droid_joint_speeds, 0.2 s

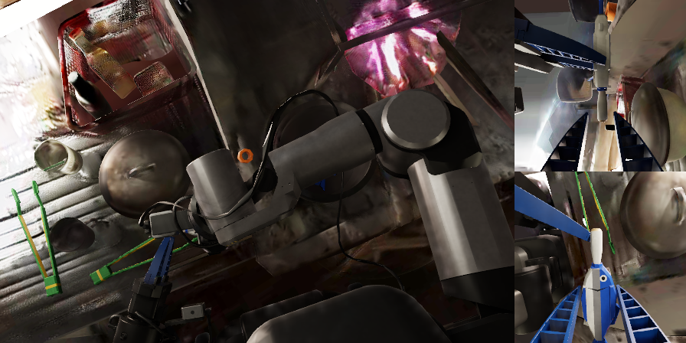R joints -88 -29 78 -104 103 -71 104, 288 81 122, 4 24 -97, 99 -14 0, 46. L joints 35 19 -4 -105 -39 -45 133, 280 165 116, 83 -55 1, -1 -3 -100, 32. Camera 183 9 1001, 19 -7 -98, -32 -95 0

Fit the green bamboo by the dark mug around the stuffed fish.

[0.00, 0.00, 0.00, 0.00, 0.00, 0.00, 0.00, 0.99, 0.37, -0.19, 0.18, -0.03, 0.32, 0.17, -0.22, 0.60]
